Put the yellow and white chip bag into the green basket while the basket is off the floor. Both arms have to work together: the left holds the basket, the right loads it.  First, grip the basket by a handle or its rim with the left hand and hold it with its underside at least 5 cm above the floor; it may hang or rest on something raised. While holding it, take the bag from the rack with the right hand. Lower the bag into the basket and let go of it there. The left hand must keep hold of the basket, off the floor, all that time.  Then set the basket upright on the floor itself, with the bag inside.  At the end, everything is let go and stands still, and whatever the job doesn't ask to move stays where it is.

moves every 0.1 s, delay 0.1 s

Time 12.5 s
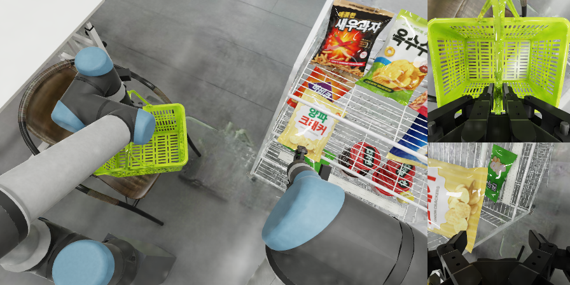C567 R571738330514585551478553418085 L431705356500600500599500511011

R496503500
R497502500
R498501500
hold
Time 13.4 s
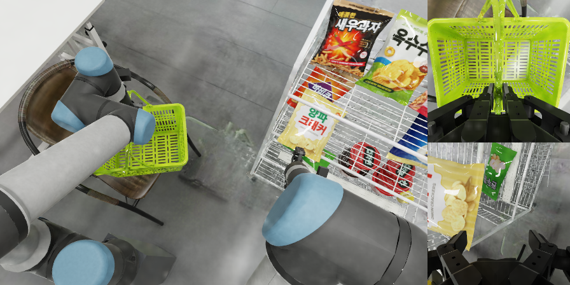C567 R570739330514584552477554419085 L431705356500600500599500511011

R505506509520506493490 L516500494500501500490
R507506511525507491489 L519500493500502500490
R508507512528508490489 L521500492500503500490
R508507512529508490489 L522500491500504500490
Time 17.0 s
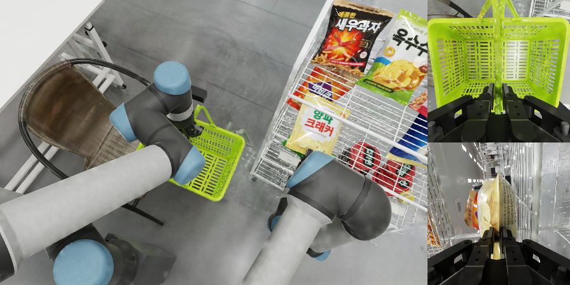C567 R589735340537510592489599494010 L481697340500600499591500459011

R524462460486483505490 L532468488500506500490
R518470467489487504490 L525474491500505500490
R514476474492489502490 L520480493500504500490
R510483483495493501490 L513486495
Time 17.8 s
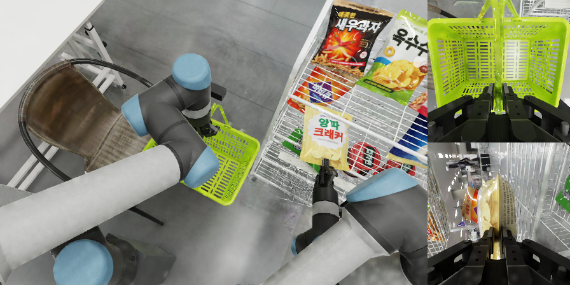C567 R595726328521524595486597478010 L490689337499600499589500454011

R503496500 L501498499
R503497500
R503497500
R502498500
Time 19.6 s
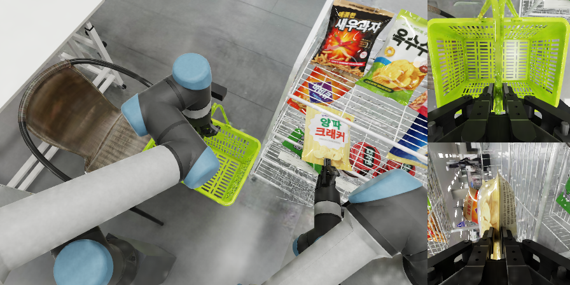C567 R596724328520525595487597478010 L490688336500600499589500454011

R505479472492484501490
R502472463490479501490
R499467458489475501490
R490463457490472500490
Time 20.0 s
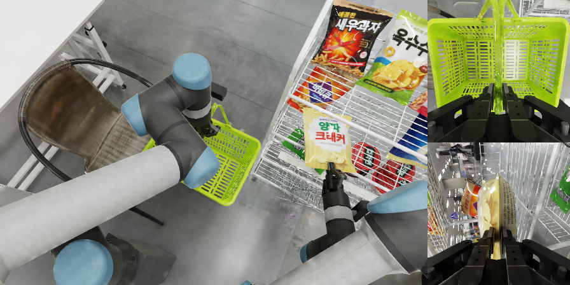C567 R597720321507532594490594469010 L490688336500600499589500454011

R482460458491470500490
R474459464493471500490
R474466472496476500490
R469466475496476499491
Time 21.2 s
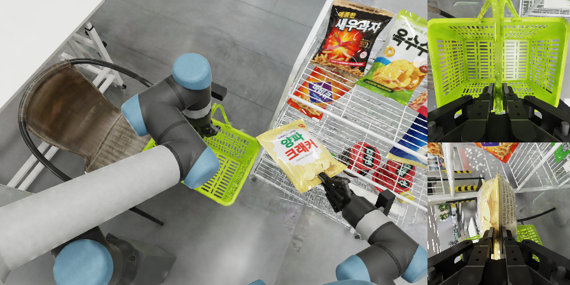C567 R574693307454548575520587456009 L490688336500600499589500454011

R433451504487470489491
R438456506486472487491
R443459508486474485491
R448463509486475483491
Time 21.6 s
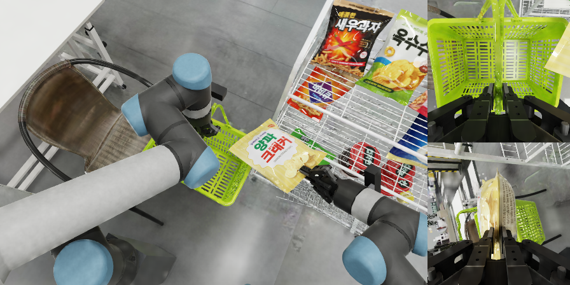C567 R559682308443560556538580454009 L490688336500600499589500454011

R452466510486476482491
R456469510486478481491
R460471511486478479491
R464474511487480479491
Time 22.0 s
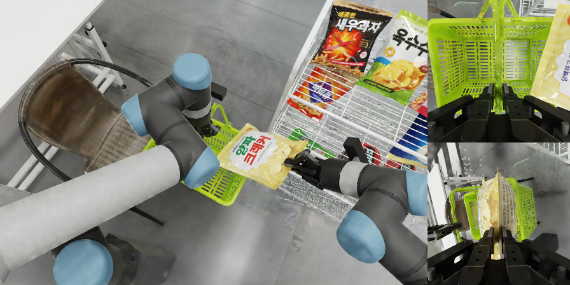C567 R548674310444574537559567454009 L490688336500600499589500454011

R468477511488481479491
R472487510491486483491
R475496510494490488491
R477504510496494492491
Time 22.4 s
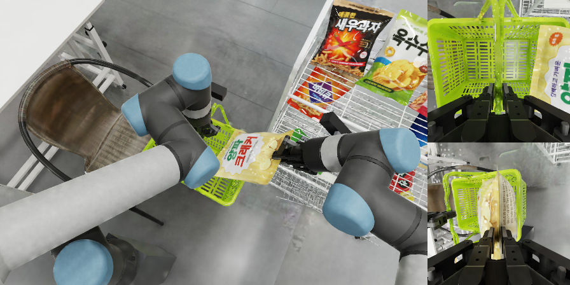C567 R540669313453585523575552459009 L490688336499600499589500454011

R478509510498497495491
R479511511498498497491
R480512511
R481513510
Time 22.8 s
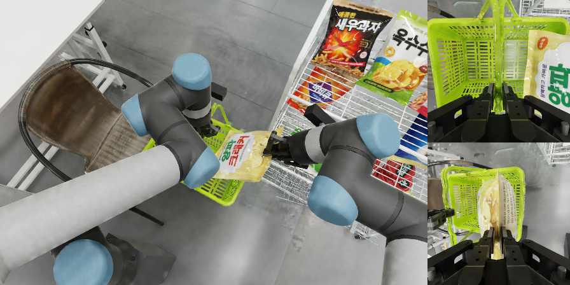C567 R535671315456587520578549460009 L490688336499600499589500454011

R481514510499499499491
R481515510499499498491
R480516509
R480517509498499498491
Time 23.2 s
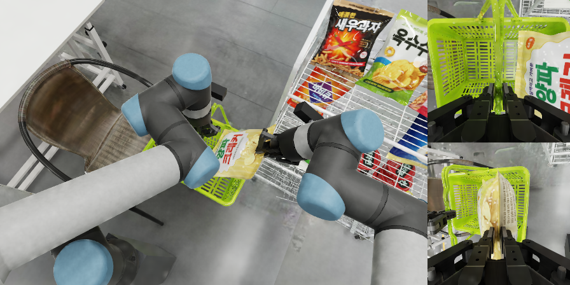C567 R531673317457588520578548460009 L490688336499600499589500454011

R479517509
R480516509
R482518508498499498491
R485521506
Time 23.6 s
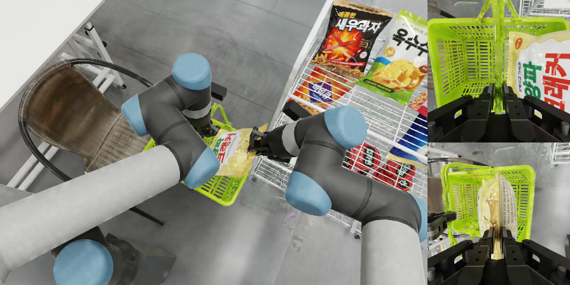C567 R527676320458589519579546460009 L490688336499600499589500454011

R486523505498499498491
R487525505498499498491
R488526505498499498491
R488526505498500498491
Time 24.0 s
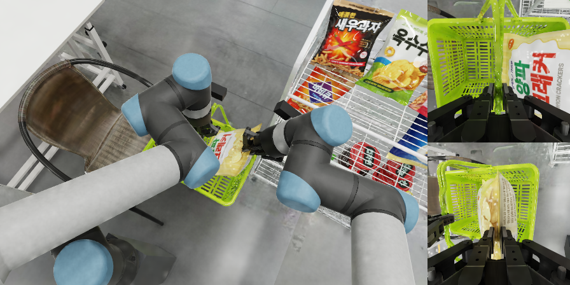C567 R524681321459589518580545460009 L490688336499600499589500454011

R489524504
R490525503498500498491
R491526503498500498491
R492527502498499498491
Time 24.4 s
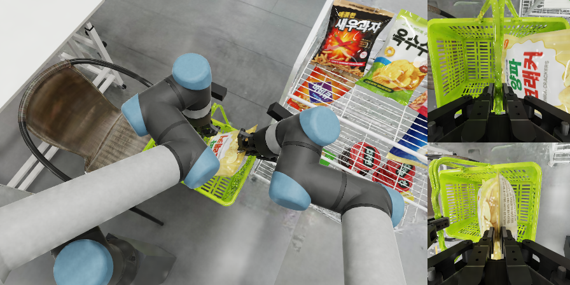C567 R521686322460590517581543460009 L490688336499600499589500454011

R492528502498499498491
R492528502498500498491
R492528502498500498491
R493527501498500498491
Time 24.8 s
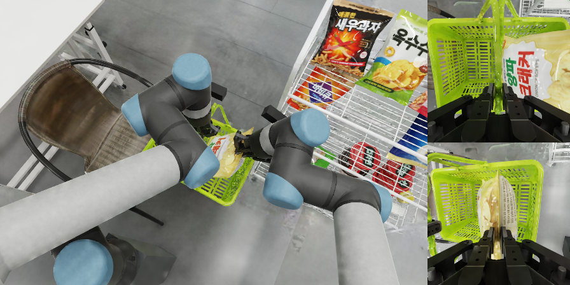C567 R520691323462591516582541460009 L490688336499600499589500454011

R493527501498500498491
R493527501498500497491
R493528501498500497491
R493528502498500497491
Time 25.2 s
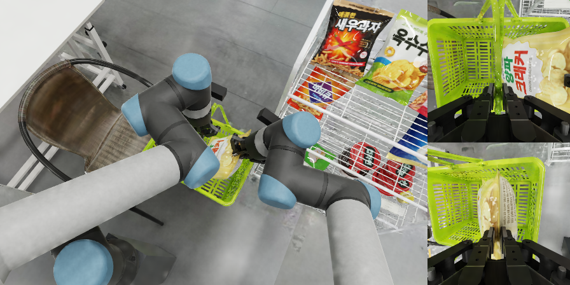C567 R518697324464592515582539459009 L490688336499600499589500454011

R493528502498500498491
R493528502498500498491
R493527501
R493527501498499498491
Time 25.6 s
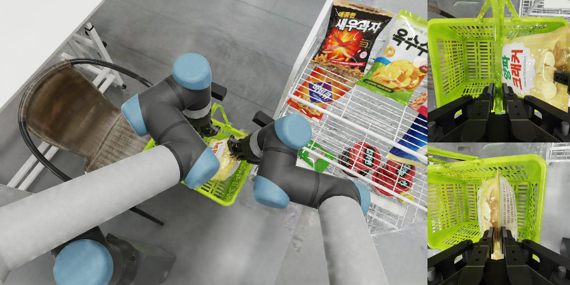C567 R517703324466593514583537459009 L490688336499600499589500454011

R493528501498499498491
R493528501498499498491
R492528501498500498491
R492528501498500498491
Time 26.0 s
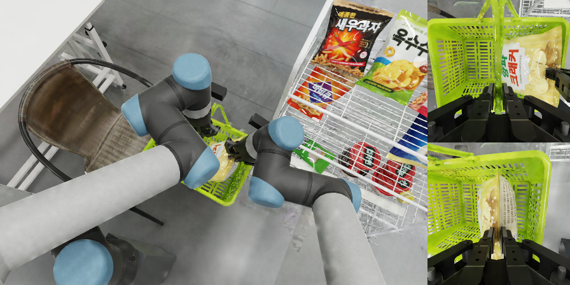C567 R516708325467593513584536459009 L490688336499600499589500454011

R492528501498500498491
R493527501498500498491
R494525501498500498491
R495522500
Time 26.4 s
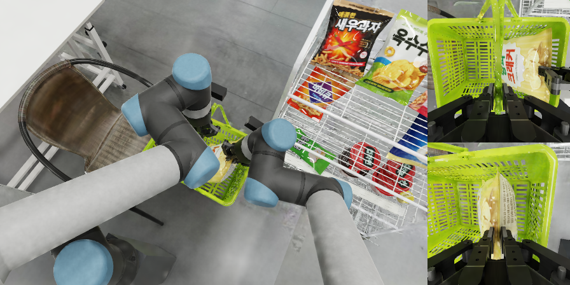C567 R514714326468594513584534458009 L490688336499600499589500454011

R496516500498500498526
R497512499499500499526
R498508499499500499526
R498506499499500499526
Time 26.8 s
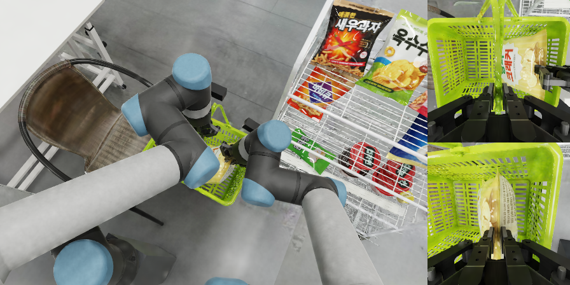C567 R514717326469594512585533458018 L490688336499600499589500454011

R500499498499500500517
R502493497
R508479494
R515466492
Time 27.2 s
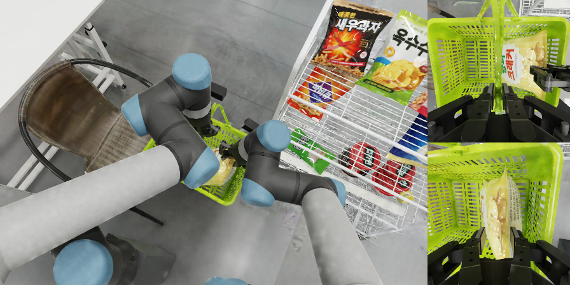C567 R514716325470595511585532458035 L490688336499600499589500454011

R527455487
R537448482
R547445476
R555445472
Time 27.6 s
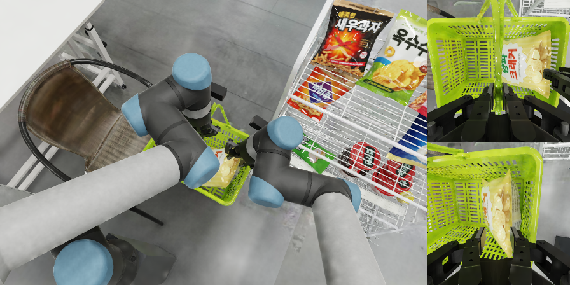C567 R521705322469595511585532458035 L490688336499600499589500454011

R560447469500500500540
R564449467500500500540
R566450466500500500540
R568451465500500500540
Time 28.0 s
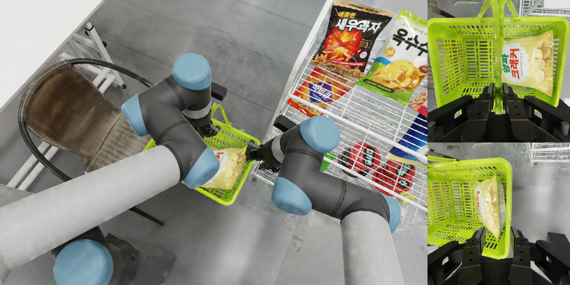C567 R535693315469595511585532458048 L490688336499600499589500454011

R568453465500500500537
R567454465500500499523
R556462470500500499510
R546468475500500499510
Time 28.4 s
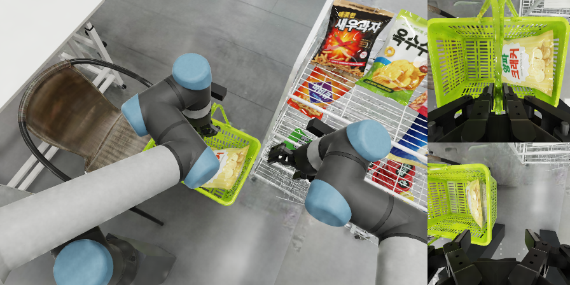C567 R551681307469595511585532458083 L490688336499600499589500454011

R531479483
R519487490
R511493495
R506497498
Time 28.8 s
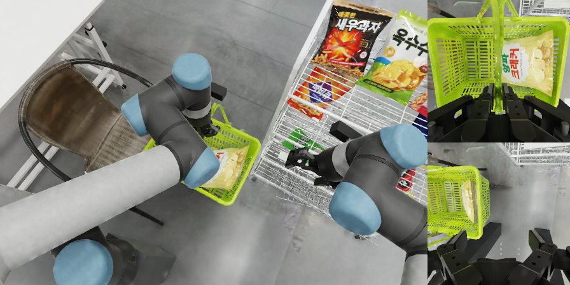C567 R558677303470595511585532458085 L490688336499600499589500454011

R503498499
R502499500
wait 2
L502502501
L508509504
L517521509
L527536514
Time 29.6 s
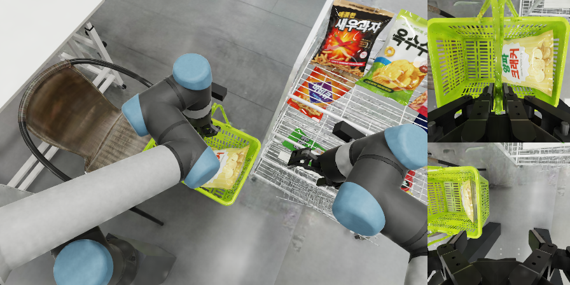C567 R559676303470595511585532458085 L491690337499600499589500454011

L538552518
L547569521
L553587521500500499490
L557604520
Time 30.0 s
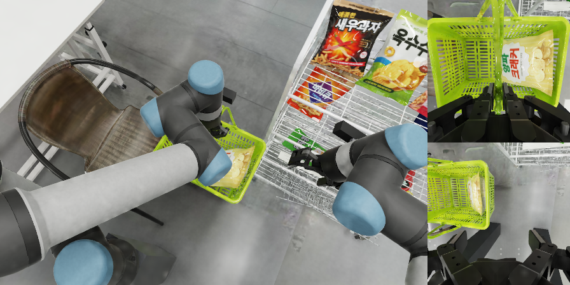C567 R559676303470595511585532458085 L499703341499600499589500454011

L556620516500500498490
L543597511
L539607506
L533618500499501498490
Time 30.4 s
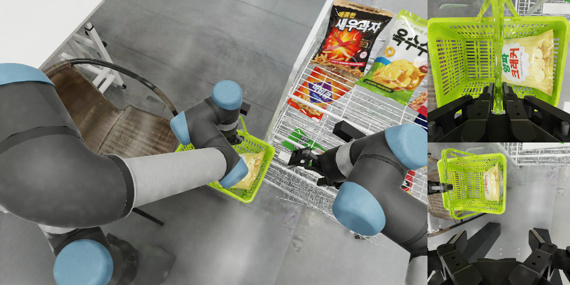C567 R559676303470595511585532458085 L511728345500600499589499454011

L529636494
L521611493
L513620487
L504627480
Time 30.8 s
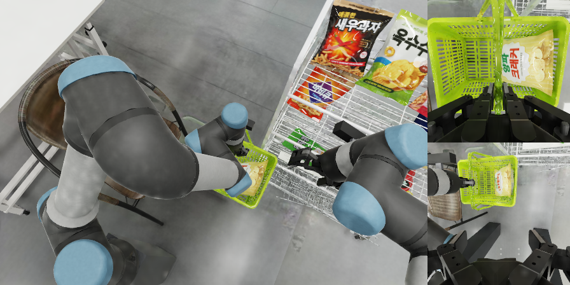C567 R559676303470595511585532458085 L518757344501600498588498453011

L501601482
L493611475
L483615469500501499490
L473623462
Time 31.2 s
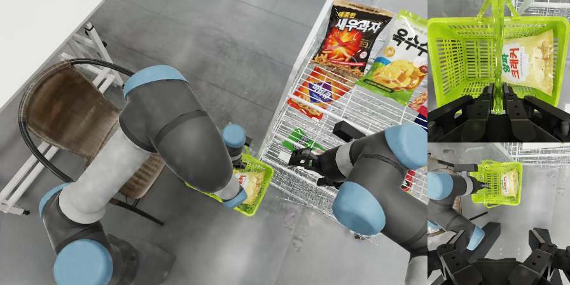C567 R559676303470595511585532458085 L517784339502600498588498453011

L476597468
L469595465499500498490
L463590463
L458588460
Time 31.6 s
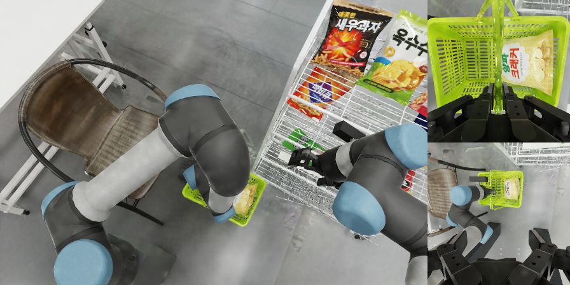C567 R559676303470595511585532458085 L511808331503600498588497453011

L454583459
L455572462
L460557467
L469541475
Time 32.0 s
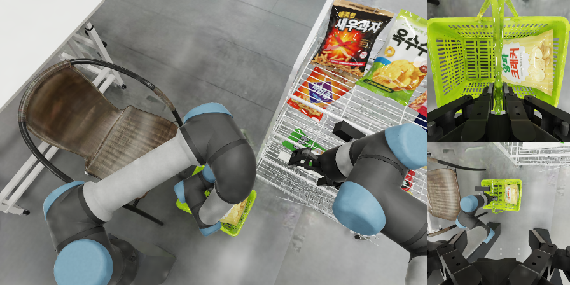C567 R559676303470595511585532458085 L500827322503600497588496453011

L480526484
L488515490
L494508495
L497505497
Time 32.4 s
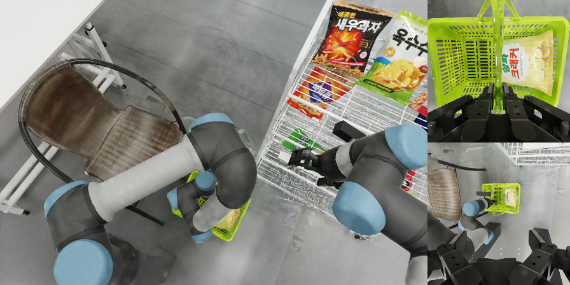C567 R559676303470595511585532458085 L496833318503600497588496453011

L499503498
L500502499
L500502499
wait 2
L500502499
L500503499
L500503499
L500504499
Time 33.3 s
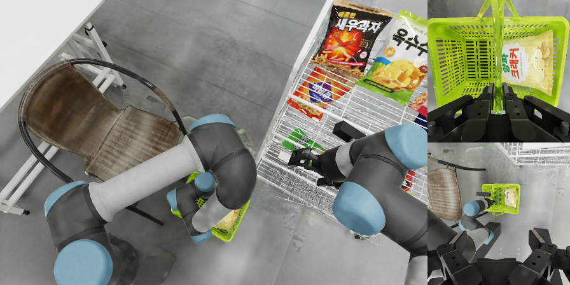C567 R559676303470595511585532458085 L495834318503600497588496453011

L500504499
L500503499
L500504499
L500504499
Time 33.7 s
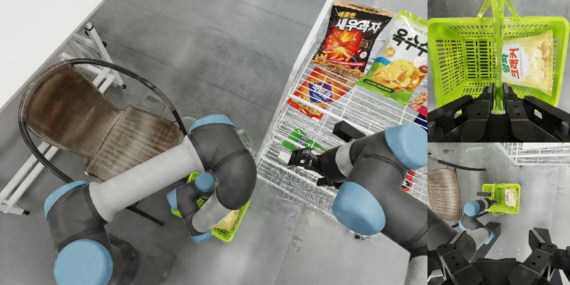C567 R559676303470595511585532458085 L495835318503600497588496453011

L500503499
L500503499
L500504499
L500503500
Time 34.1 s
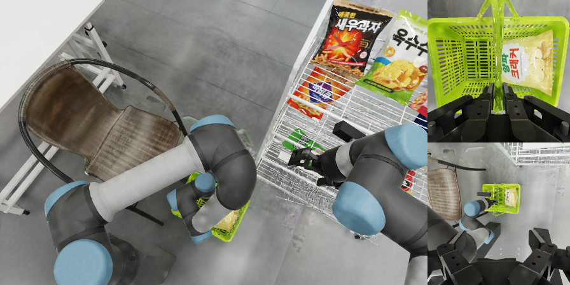C567 R559676303470595511585532458085 L495835318504600497588496453011

L500500500
L500500500
hold
hold
L500500500500500500540
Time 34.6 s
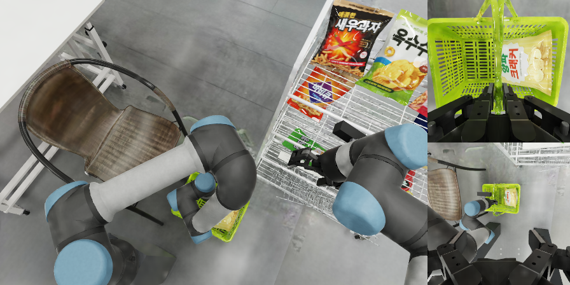C567 R559676303470595511585532458085 L496835318504600497588495453011

L500500500500500500540
L500499500500500500540
L500499500500500500540
L500492500500500500540
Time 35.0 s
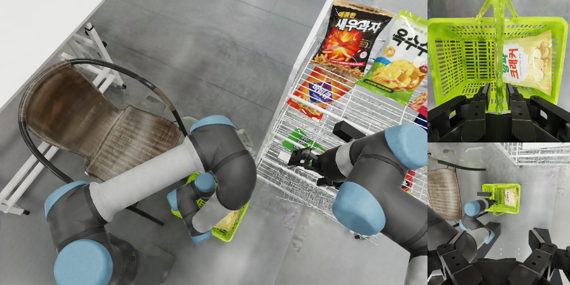C567 R559676303470595511585532458085 L496835318504600497588495453036

L500485500500500500540
L500468500500500500535
L499453500500500500534
L499441500500500500523
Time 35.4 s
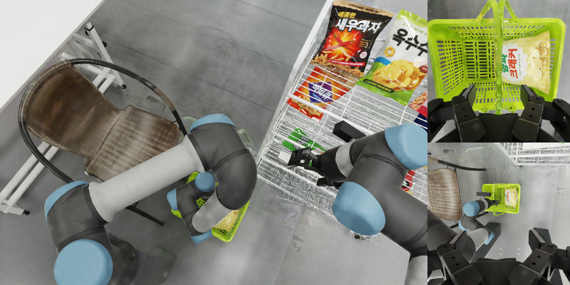C567 R559676303470595511585532458085 L496831318504600497588495453075

L499433499500500500509
L499436499
L498442499
L498456499
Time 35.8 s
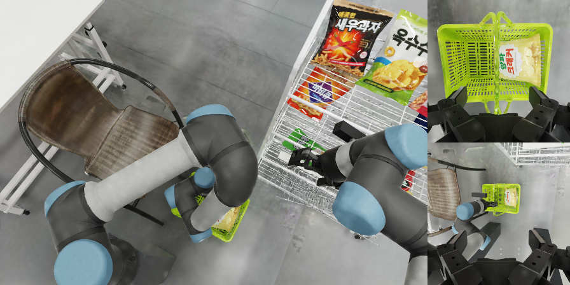C567 R559676303470595511585532458085 L496816318504600497588495453085

L498468499
L498480499
L499488499
L499494499
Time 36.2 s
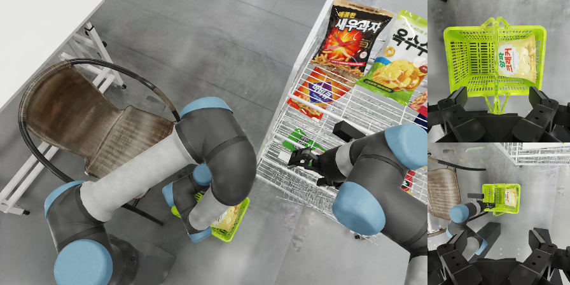C567 R559676303470595511585532458085 L496809318504600497588495453085

L499497499
L499498499
hold
hold
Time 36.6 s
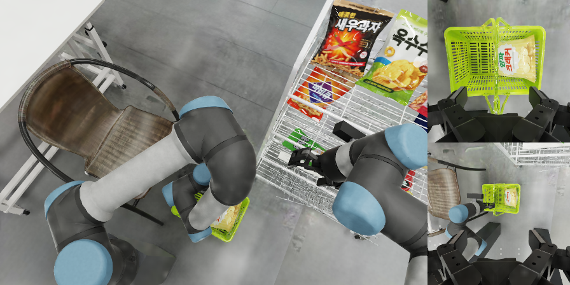C567 R559676303470595511585532458085 L496808318504600497588495453085

hold
hold
hold
hold
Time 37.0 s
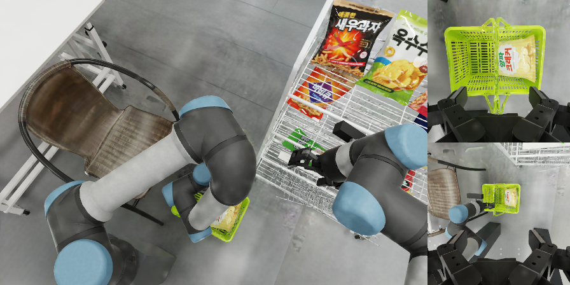C567 R559676303470595511585532458085 L496808318504600497588495453085

hold
hold
hold
hold
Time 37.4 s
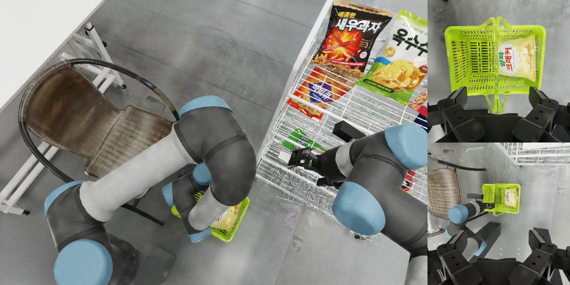C567 R559676303470595511585532458085 L495808318504600497588495453085

hold
hold
hold
hold
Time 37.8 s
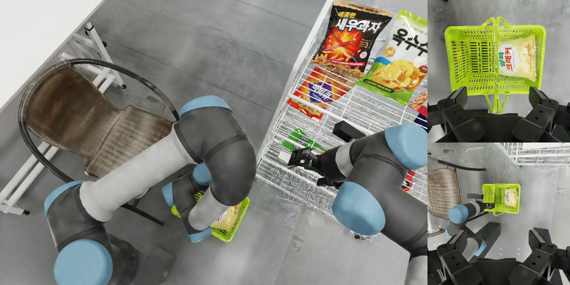C567 R559676303470595511585532458085 L495808318504600497588495453085

done
